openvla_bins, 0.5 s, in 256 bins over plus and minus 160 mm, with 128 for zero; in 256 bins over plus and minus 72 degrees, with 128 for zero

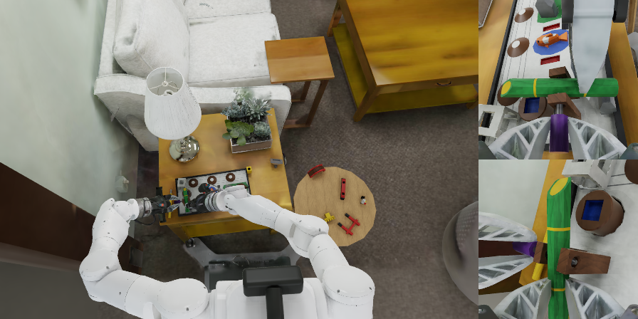R -223 208 1406, -73 18 66, 66 -1 75, 15. L -273 186 1405, 62 -3 78, 15 99 -8, 13. Camera 1433, -1 -40 -92

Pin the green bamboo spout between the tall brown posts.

128 128 128 128 128 128 0 135 127 129 129 129 128 0
